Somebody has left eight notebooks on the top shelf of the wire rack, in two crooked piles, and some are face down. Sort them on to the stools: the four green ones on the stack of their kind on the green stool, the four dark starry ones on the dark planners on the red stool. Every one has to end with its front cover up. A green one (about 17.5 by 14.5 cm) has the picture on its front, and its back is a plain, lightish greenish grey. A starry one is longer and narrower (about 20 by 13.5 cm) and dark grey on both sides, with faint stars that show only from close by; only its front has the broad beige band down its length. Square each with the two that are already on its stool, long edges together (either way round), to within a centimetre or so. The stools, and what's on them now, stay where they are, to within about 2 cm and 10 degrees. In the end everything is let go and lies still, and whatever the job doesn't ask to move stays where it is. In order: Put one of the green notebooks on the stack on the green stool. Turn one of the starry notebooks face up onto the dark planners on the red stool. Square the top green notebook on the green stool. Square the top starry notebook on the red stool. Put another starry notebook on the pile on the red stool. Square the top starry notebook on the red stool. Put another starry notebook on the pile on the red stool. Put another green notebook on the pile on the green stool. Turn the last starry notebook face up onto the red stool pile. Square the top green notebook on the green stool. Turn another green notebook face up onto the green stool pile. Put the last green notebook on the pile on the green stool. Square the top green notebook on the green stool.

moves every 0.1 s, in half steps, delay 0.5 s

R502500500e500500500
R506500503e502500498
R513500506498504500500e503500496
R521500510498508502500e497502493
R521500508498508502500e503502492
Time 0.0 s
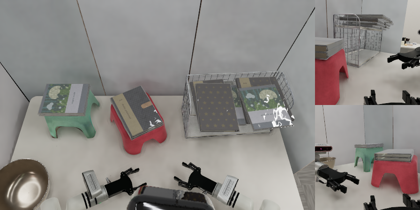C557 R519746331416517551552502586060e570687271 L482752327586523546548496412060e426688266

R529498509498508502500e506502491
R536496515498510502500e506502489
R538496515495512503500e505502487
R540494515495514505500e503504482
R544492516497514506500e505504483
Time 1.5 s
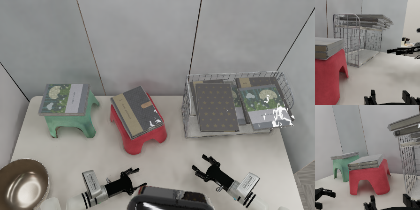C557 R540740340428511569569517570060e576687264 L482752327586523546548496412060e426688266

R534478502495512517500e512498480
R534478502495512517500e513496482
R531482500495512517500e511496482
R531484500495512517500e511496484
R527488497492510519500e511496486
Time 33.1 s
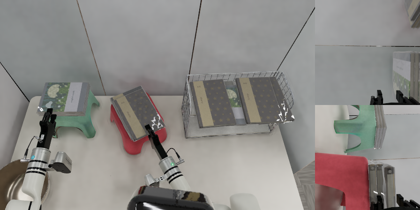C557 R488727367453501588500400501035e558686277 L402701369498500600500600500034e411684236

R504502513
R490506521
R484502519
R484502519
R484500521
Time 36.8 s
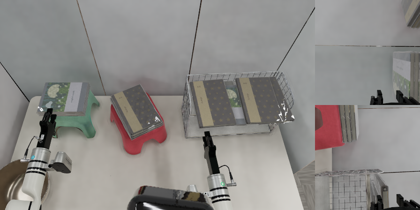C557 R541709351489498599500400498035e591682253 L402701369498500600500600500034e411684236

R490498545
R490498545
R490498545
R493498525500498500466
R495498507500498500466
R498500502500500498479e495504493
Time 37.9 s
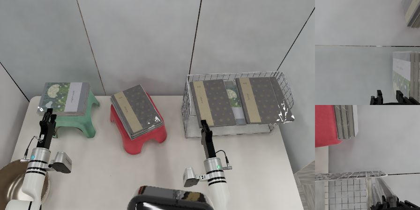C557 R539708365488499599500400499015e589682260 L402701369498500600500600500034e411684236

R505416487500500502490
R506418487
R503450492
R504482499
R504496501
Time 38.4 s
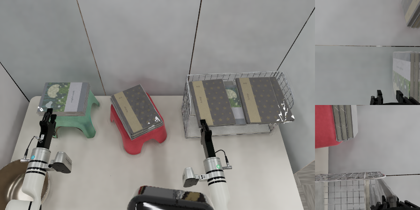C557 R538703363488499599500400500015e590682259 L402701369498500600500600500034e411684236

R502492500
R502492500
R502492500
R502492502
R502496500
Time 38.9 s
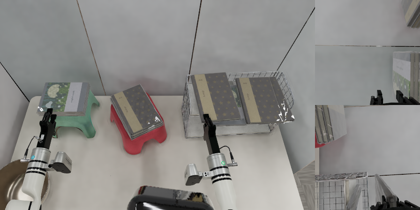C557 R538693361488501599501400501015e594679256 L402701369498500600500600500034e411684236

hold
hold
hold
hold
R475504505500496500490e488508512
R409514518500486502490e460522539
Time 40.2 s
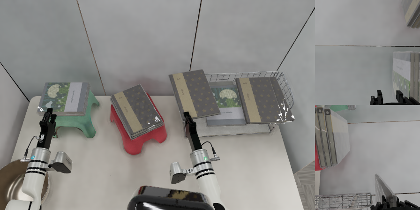C557 R509697365471501596500400501015e583684266 L402701369498500600500600500034e411684236

hold
hold
hold
hold
hold
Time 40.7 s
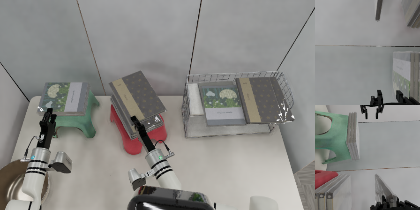C557 R476698361452501588500400501015e566686277 L402701369498500600500600500034e411684236

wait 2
R500518500
R500538498496500499490
R502546498495500495490
R500544498e494496511
R502546498496500497490e492496513
R502540500497500495490
R502542500496500497490
R498544498496500497490
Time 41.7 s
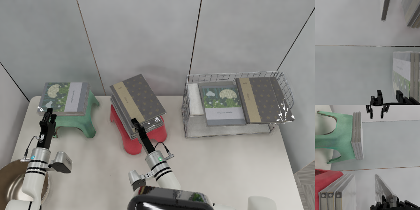C557 R476704361452504588499400503015e565686277 L402701369498500600500600500034e411684236

R498538498
R498534500
R500518502
R498504500
R498502498498500500522
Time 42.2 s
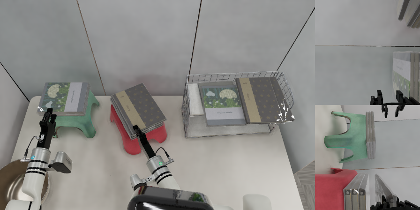C557 R477716360453508588496400508015e563686278 L402701369498500600500600500034e411684236

R500502500498500500522
R502502500498500502517
R506502501
R504502501
hold
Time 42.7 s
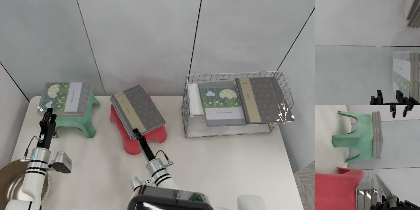C557 R476720360453509588496400507018e560686277 L402701369498500600500600500034e411684236

hold
R500512500496500497500
R500524500494500497500
R510516479
R520506459
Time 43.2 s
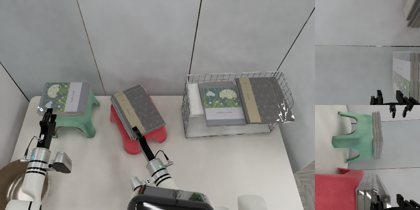C557 R476720360452509587496400508035e560686277 L402701369498500600500600500034e411684236

R533500465502500500500
R542496481506502503500
R546490502508502503500
R546486517509500504500e530498491
R548484525509500504500e528496493
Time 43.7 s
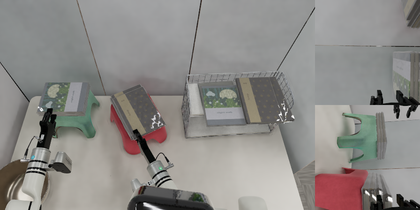C557 R478723356452511587495401510035e562687276 L402701369498500600500600500034e411684236

R549492523510500502500
R524496523506500501500
R498500524
R484498521
R484500521
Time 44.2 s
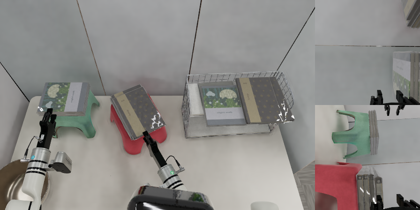C557 R490719357452502588500400503035e569686274 L402701369498500600500600500034e411684236

R483502523e479502504
R483502523e479502504
R480502519
R480500521
R491500504
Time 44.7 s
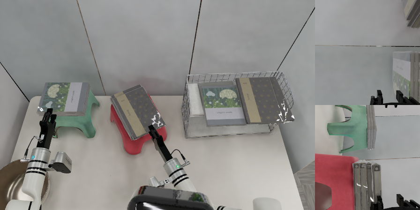C557 R491719363453501588500400501035e569686276 L402701369498500600500600500034e411684236

R502500488
R517468462
R532436447
R541426443
R545430445
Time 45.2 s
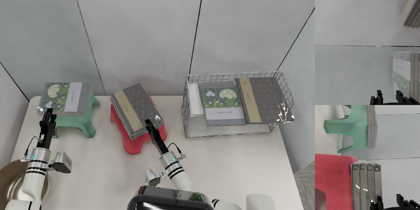C557 R488718368452501588500400501035e567685276 L402701369498500600500600500034e411684236

R529462467
R512496490
R502508498
hold
hold
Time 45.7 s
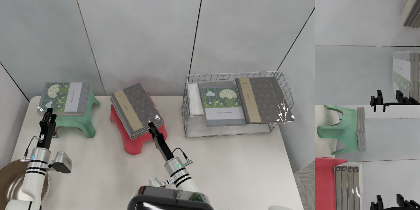C557 R494702354452500588500400500035e579685269 L402701369498500600500600500034e411684236

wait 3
R514508503498502498500e504498499
R551524509496510499500e519492497
R603542515494518499500e536482494
R655556520494526497500e552472491
R694552517495532495500e563462487
R716538507499534496500e568454484
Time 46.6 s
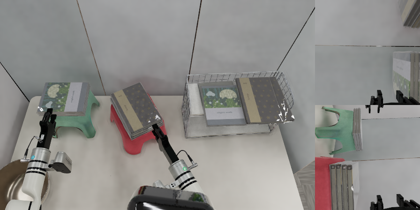C557 R497703354454502589500400502035e585683266 L402701369498500600500600500034e411684236

R724518497503534496500e568448484
R718496489507530493500e564444481
R697476481509524494500e556444482
R665466478509518494500e546448484
R622464480509514496500e533458488
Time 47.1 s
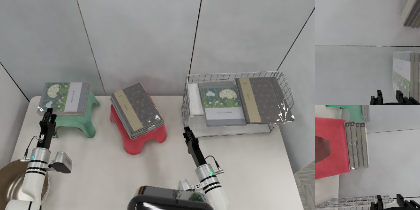C557 R541715357477506597503400506035e597675263 L402701369498500600500600500034e411684236

R572474487507508495500e518476493
R529490495e507490497
R506496499
hold
hold
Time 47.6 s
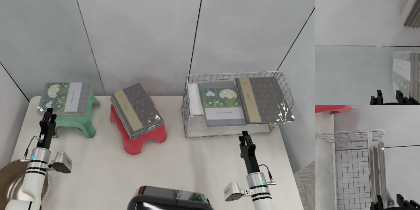C557 R581709352495499600501400499035e608665260 L402701369498500600500600500034e411684236

hold
R502498523
R504498545
R501496559
R497498558e491512506
R495498558e488516500
R495510548
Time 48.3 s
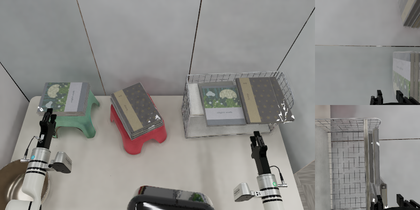C557 R584709353495499600500400499035e609663260 L402701369498500600500600500034e411684236

R493506529500498502465
R495498513502498502465
R498500502500500500479
R498500502500500500487
R498500502500500502487
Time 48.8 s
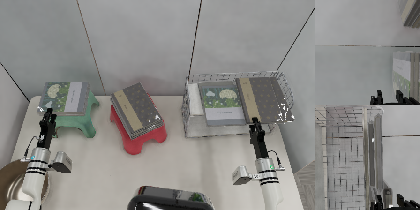C557 R584708367495499600499400499035e608664263 L402701369498500600500600500034e411684236

R498500502500500500487
R499462496
R498424489498500500490
R506402487
R513402486498502500490e540428469
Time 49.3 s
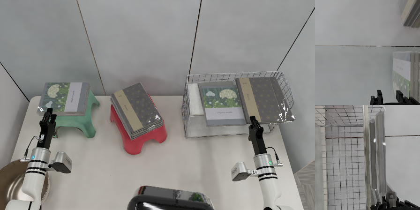C557 R584708368495498600500400498015e608663264 L402701369498500600500600500034e411684236

R510440492e522456478
R507480495
R505500497
R502492500
R502492500
R502492500
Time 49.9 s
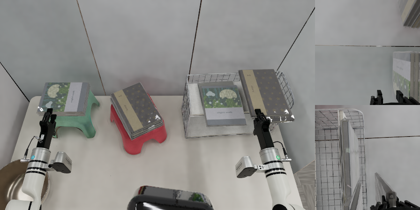C557 R583689366495500600501400500015e615653260 L402701369498500600500600500034e411684236

R502492500
R500494500
hold
hold
hold
R491502504e497508506
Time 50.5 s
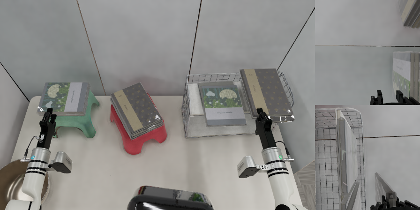C557 R584690366495501600501400501015e615651259 L402701369498500600500600500034e411684236

R461510515502496500490e487526518
R415520529502494502490e471550535
R369526537499490504490e454568549
R326526539497484508490e434578559
R289524532497478508490e417580566
R257516514495474507490e398576569
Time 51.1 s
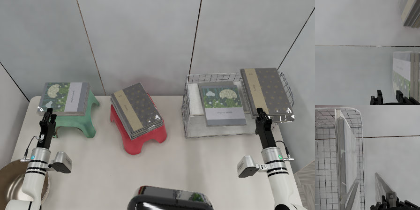C557 R579691368494500600499400500015e612656263 L402701369498500600500600500034e411684236

R237506492493468505490e386566564
R233494469495464505490e382554554
R251488450496464501490e385540542
R284482438496466499490e397528528
R332480439498472502490e419518518
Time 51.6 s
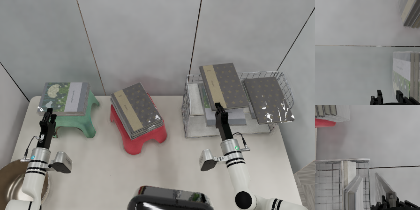C557 R538696375482502598499400502015e597670274 L402701369498500600500600500034e411684236

R398488459498484502490e450510509
R455496479498492500490e477504504
R487500494
R494498497
R492498497
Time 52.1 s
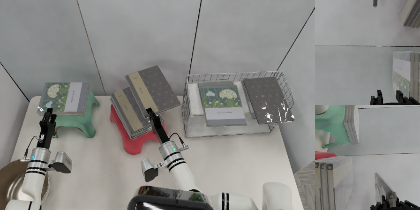C557 R481692363454505589498400505015e573680284 L402701369498500600500600500034e411684236

R492500497
R493500495
R494500497
R496498497
hold
hold
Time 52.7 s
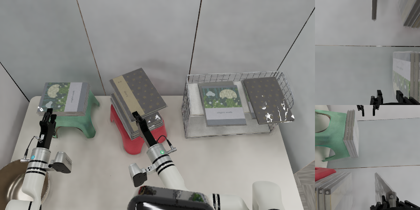C557 R478692362453506588497400505015e569681285 L402701369498500600500600500034e411684236

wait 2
R500524500 L521496496500508500500
R500546500 L543490490500514500500
R504560501 L550486485500516500500
R504556501502502500490 L548490484500516500500
R504558499 L548490484500516502500
R504558499 L550490485500516502500
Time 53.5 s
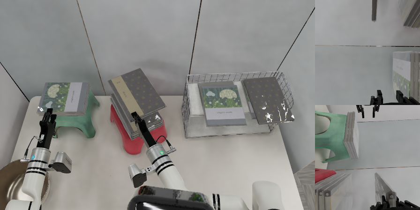C557 R477693361452505587498400505015e568681284 L404701368500501600500600499034e410683235

R504556501 L550490485500516500500
R504556501 L548492484500516500500
R504546501 L550492485500516502500
R502536500 L550492485500516502500
R502518502 L550492485500518500500
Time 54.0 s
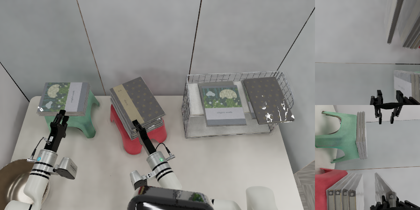C557 R477708361452505588499400504015e565684282 L418697365515500599500600500034e406680233

R502506502 L552494485502518500500
R502504500500500500522e503506486 L553492487502516500500
R502504500500500500522e503508484 L553492487500516500500
R504508499498502500517 L554492485500518500500
R504504501 L554494485502518502500
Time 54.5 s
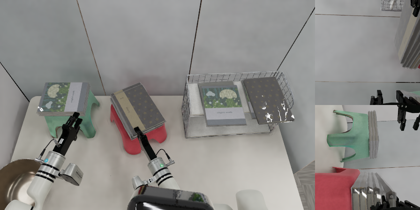C557 R477718361452504588498400504015e560685280 L431696361530501595501600499034e402677233

R502506500 L553494487502516502500
R502508500498500500500 L554494485500516500500
R511508484 L554496485500518500500
R521504465 L554496485502518500500
R532498469 L553496487502516500500
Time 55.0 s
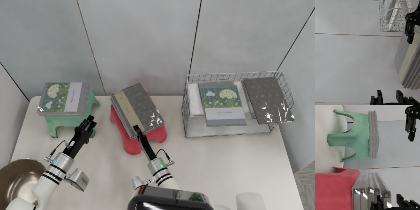C557 R477719361452504588498400504035e560686278 L445694357544500590500600499034e398674235

R538494483502502500500 L553498487500516500500
R544490502504502501500e537502478 L554498485500518500500
R544486516504500501500e535500484 L554496485502518500500
R545488522504500501500 L554498485502516500500
R545486522504500501500 L554500485500516500500
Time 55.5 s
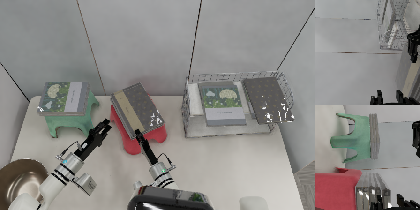C557 R480719356452505587498400505035e564686276 L458694353556500583500600500034e396673239

R520490526 L532500492500510500500
R497496530 L508498499
R482500529
R480500529
R480500529
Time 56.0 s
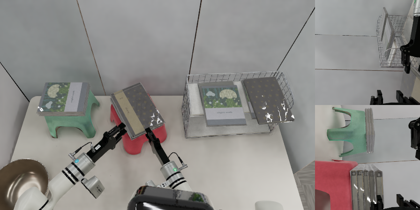C557 R491716359452502588500400502035e571686274 L472694349568500573501600500034e394673244

R480500529
R492500511
R502498490
R513478472
R523456464
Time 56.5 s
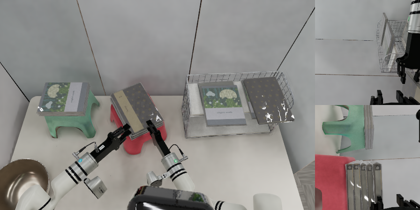C557 R488715366452501588500400501035e570684278 L473693349569500572500600500034e394673246

R527456466
R524476482
R519480485
R515476483
R515476483
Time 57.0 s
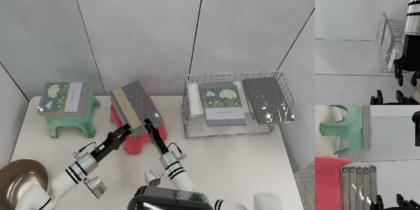C557 R489709362452501587500400501035e573684277 L473693349569500572500600500034e394673246

R513484486
R510486490e510504477
R508488491e508504479
R507490493
R507492493
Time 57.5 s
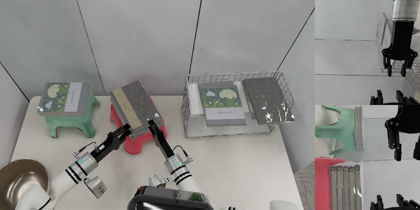C557 R492703358452501588500400501035e579684273 L473693349569500572500600500034e394673246

R507492493
R507492493
R505492495
R504496499
hold
